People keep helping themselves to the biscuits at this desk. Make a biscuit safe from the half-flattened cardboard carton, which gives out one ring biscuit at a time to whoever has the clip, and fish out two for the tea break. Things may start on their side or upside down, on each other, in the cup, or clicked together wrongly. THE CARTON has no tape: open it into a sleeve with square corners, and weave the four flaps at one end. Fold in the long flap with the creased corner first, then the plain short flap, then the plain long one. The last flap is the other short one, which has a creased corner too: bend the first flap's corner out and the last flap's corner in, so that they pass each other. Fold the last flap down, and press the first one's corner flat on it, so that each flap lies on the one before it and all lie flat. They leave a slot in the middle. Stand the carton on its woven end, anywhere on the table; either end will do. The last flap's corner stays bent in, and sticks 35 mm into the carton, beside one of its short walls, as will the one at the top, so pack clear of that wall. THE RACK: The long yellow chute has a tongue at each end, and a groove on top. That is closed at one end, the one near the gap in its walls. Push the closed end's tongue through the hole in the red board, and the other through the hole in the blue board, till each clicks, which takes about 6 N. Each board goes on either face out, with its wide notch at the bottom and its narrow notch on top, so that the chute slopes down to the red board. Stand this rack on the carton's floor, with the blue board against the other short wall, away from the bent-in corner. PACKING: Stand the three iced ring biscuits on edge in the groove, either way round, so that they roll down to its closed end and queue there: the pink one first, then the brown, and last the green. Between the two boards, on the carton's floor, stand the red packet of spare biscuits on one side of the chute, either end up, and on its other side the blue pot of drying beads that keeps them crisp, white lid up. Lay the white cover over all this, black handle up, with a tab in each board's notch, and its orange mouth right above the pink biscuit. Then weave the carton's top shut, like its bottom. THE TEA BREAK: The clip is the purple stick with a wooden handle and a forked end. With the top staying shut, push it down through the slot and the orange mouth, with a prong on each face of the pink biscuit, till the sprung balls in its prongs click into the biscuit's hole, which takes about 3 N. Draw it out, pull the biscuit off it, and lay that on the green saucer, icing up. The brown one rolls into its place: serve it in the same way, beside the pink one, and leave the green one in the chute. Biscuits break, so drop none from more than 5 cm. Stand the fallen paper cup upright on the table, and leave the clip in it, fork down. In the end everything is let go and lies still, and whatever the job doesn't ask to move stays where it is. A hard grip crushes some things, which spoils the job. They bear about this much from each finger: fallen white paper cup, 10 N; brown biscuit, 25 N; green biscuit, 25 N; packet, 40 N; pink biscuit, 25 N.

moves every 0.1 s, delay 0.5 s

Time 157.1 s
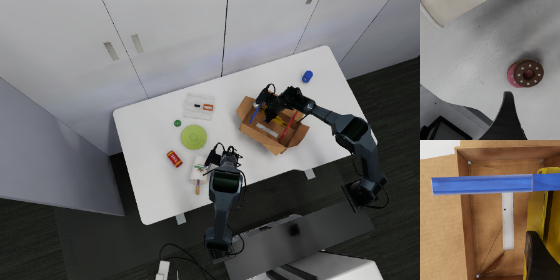C574 R564819372486598510553499585017 L519846313500600500541500591054

R482502506498498501490
R481504507
R484506505
R489508502
R491509500
R492514500
